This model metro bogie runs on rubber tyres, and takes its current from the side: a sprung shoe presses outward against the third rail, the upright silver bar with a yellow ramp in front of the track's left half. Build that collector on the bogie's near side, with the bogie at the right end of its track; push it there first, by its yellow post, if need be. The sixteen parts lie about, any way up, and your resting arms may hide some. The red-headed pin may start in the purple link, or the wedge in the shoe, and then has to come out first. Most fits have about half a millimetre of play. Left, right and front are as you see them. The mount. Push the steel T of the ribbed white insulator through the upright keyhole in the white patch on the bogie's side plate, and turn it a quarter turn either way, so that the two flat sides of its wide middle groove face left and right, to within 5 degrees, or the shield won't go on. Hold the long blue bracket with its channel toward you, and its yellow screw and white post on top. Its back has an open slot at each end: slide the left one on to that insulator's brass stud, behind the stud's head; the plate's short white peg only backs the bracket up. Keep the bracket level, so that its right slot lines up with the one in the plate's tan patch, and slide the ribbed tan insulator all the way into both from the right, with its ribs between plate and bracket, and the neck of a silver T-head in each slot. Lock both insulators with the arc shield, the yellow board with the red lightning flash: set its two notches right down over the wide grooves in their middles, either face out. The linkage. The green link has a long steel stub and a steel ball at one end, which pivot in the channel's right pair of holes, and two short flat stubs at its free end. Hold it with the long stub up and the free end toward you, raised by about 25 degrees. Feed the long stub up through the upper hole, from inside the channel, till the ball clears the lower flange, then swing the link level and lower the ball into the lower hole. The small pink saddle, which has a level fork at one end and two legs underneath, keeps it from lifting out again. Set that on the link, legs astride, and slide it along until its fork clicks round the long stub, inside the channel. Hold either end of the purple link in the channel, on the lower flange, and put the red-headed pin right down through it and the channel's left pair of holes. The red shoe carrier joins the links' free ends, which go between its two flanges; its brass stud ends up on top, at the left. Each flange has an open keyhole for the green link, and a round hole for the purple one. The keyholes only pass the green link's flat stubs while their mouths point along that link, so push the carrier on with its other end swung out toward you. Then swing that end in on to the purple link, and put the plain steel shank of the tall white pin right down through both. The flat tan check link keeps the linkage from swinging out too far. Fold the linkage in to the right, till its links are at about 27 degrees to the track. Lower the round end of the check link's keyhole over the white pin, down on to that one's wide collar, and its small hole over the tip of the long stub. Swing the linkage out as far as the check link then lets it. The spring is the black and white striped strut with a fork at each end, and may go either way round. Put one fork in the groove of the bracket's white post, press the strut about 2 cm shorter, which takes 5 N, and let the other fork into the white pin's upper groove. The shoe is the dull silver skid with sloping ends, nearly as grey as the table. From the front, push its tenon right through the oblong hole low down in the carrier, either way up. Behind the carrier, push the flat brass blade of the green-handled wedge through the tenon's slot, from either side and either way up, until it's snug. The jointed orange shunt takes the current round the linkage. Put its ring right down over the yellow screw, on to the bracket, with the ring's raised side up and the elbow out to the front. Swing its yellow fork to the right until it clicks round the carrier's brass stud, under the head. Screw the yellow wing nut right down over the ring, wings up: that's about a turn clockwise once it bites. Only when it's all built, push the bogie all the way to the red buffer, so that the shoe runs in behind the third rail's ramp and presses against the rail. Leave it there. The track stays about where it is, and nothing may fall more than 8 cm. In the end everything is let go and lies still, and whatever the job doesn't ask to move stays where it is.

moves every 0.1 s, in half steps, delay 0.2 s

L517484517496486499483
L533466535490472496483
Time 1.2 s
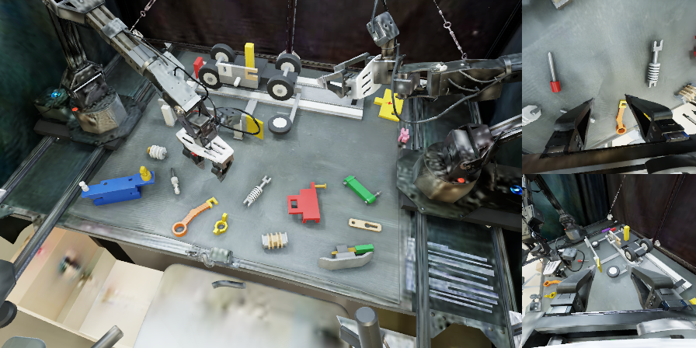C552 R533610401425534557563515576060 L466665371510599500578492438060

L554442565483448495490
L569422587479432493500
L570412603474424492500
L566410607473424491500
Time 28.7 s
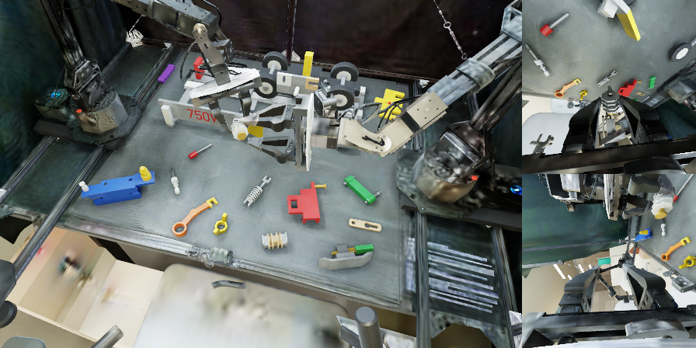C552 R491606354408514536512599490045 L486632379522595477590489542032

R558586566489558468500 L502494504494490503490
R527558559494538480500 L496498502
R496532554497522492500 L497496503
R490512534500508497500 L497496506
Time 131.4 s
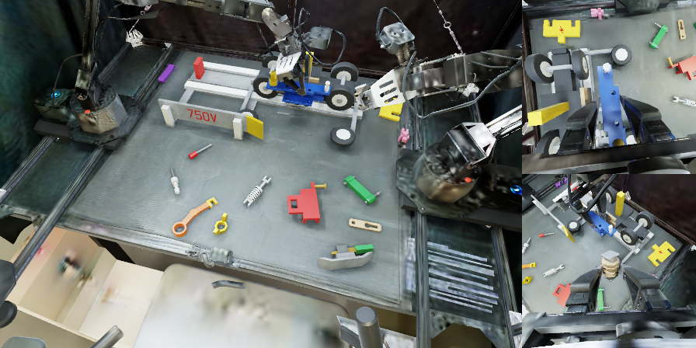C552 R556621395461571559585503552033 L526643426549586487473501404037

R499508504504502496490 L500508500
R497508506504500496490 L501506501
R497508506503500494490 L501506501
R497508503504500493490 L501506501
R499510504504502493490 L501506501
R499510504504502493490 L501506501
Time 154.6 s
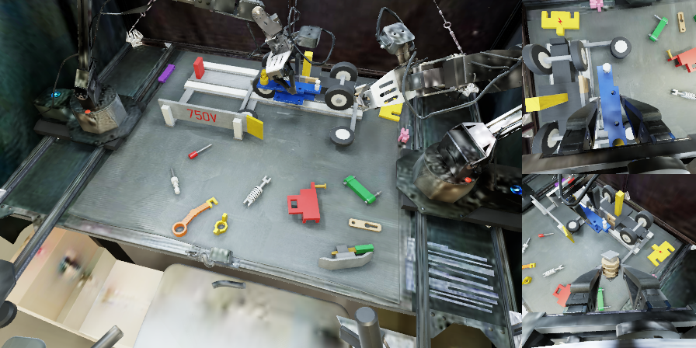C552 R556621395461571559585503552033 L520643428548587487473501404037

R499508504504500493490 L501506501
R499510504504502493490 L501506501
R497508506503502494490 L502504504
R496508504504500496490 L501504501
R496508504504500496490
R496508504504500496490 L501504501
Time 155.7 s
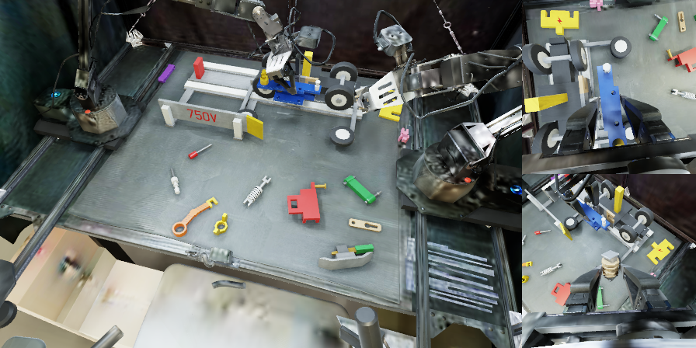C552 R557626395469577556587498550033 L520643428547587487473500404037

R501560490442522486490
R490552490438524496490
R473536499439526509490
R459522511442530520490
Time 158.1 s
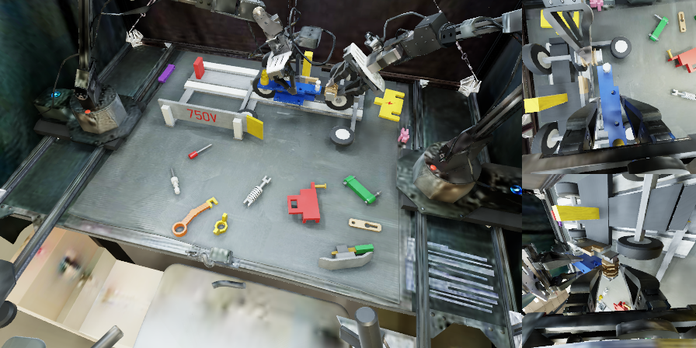C552 R545646431433572518570570484033 L520643428547587487473500404037

hold
R499504499
hold
R499504499
hold
R499504499
hold
R501504499
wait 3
R501504499
hold
R501504499
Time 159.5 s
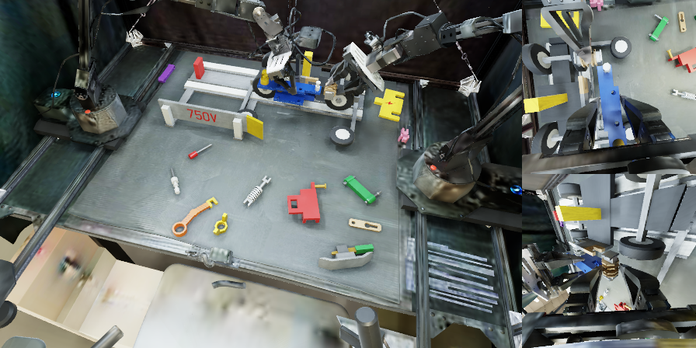C552 R544646431432571518570570484033 L520644428547587487473500404037

R500504500
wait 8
R494504503
R490506504497500500490
R489506506
R485500510499502501490
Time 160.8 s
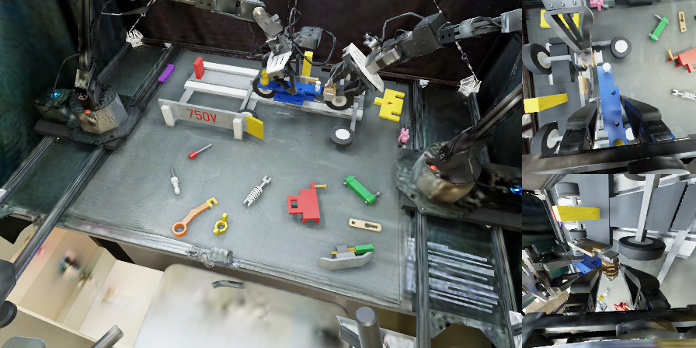C552 R544648431433572517570570483033 L521644428547587487473500404037

R483498509
R486494509
R492490506503500503490
R496488504
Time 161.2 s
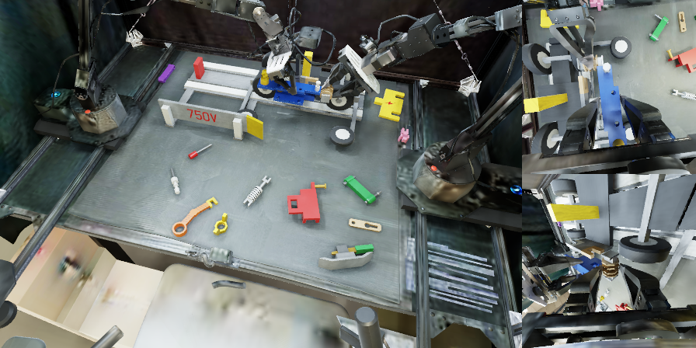C552 R542648431433572516570569482033 L520644428547587487473500404037

R497488503
R499490501
R499488504
R499488504
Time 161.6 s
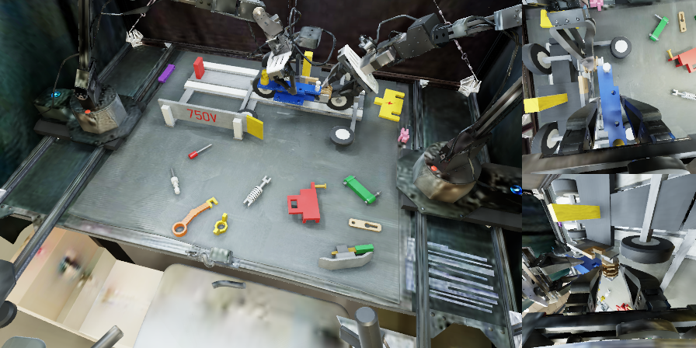C552 R541648431432572516569570482033 L520644428547587487473500404037

R497490503
R497488503
R499488504
R499488504
R499488504
R499490504
R499492504
R499494504
R500496503
R499494501
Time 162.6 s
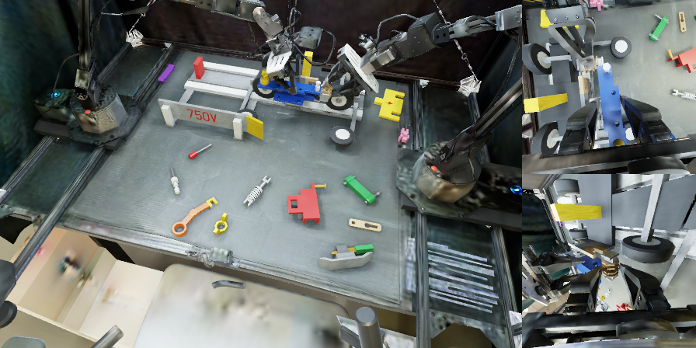C552 R541647432432571517569570483033 L520644428547587487473500404037

R499494504
R499494501
R499496504
R497496503
R499496504
R499496504
R499496504
R500496503
R499496504
hold
R500496503
R500496503
R500496503
R500496503
hold
R500496503
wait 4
R496502502
R493508504
R492504506499502501490
R492504503
R492506500
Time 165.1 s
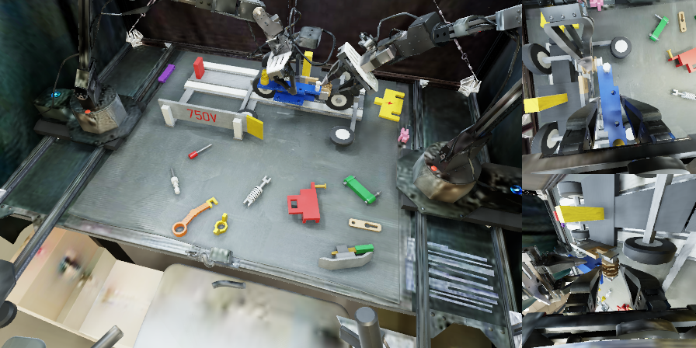C552 R541647433431571518568571482033 L520644428547587487473500404037

R489506503
R489508500
R490508499
R494508497
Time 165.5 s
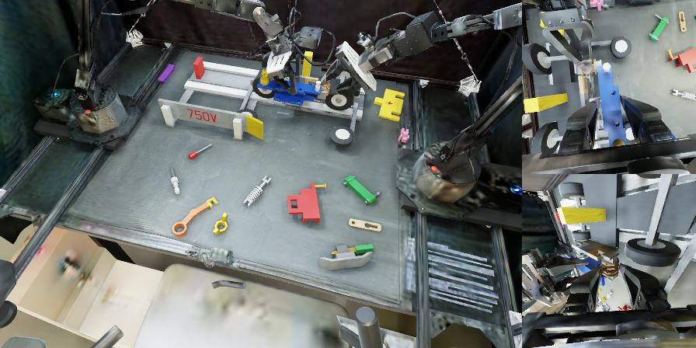C552 R539647433431570518568571483033 L520644428547587487473500404037

R494504500
R497502497
R497500494
R498500496
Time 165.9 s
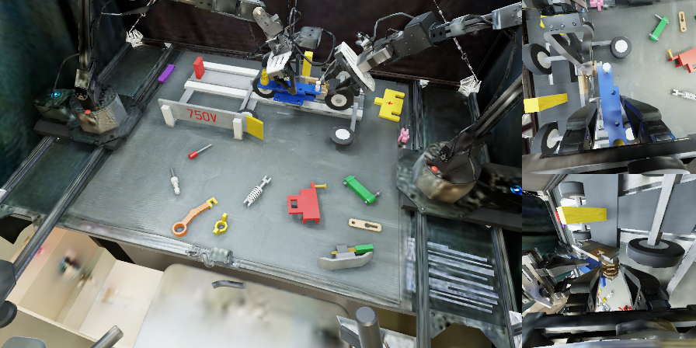C552 R539647433431570518568571482033 L520644428547587487473500404037

R497498497
hold
hold
hold
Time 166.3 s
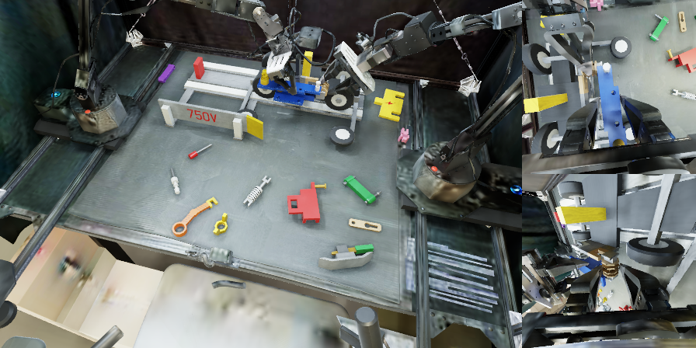C552 R539647433431571517568571482033 L520644428547587487473500404037

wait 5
R499504501 L499500501
R497504506 L497496503
R497506503
R494508500501498499490 L496500499
R493506499 L496498499
R491504497497498500490 L497496494
R493504499 L498496496
R493506499 L497498497
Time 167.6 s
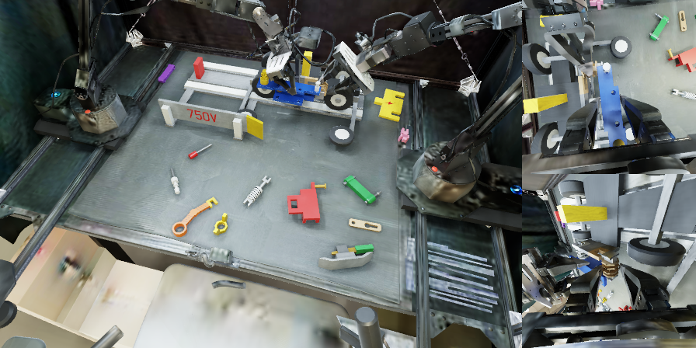C552 R538647433432571518569571483033 L520644428547587487473500404037

R494506503500500500490 L497498500
R493508504 L499498501
R492506503
R492506500 L499496501
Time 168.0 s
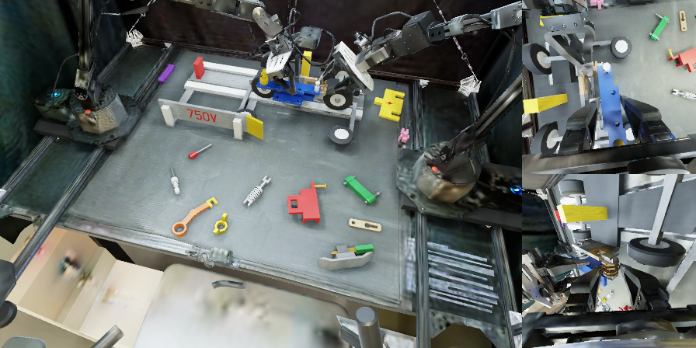C552 R538647433431571517569571483033 L520644428547587487474500404037

R492504500 L498498496
R493506499 L498498496
R493506499 L498498496
R494506500 L500498497
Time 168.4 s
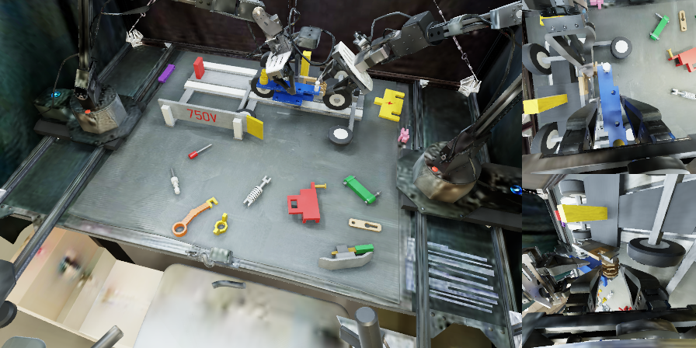C552 R537647433431571517569571484033 L520644428547587487474500404037

R497504500 L501498499
R497502497 L503500497
R496500499
R494502497
R496502499
R496500499 L503496497
